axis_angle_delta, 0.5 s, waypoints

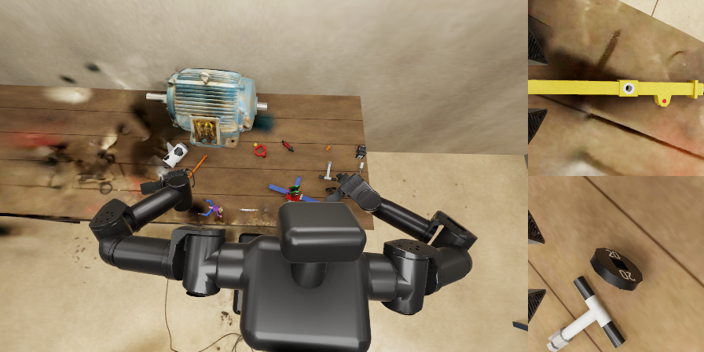R 385 -282 85, 38 -19 -91, 67 74 13, 41. L 258 541 80, -6 31 -95, 92 39 7, 40. Camera 50 92 1179, 29 2 -96, 8 -100 0

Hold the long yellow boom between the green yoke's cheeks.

right position: 5.7 -9.5 0.0; rotation: -0.27 -0.18 0.95 35.3; gripper: 4.0
left position: 0.0 0.0 0.0; rotation: -0.67 0.57 0.47 0.1; gripper: 3.9
